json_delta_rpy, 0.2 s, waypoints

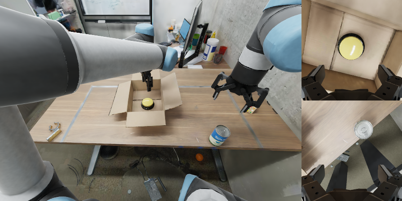R 326 -247 304, -4 2 -100, -67 -75 1, 85. L 574 59 180, -1 1 -100, -94 -34 0, 85. Camera 21 19 637, 69 2 -72, 2 -100 -1

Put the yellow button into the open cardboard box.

{"left": {"position": {"x": 0.0, "y": 0.0, "z": 6.9}, "rotation": {"roll": -0.2, "pitch": -0.3, "yaw": 0.0}}}
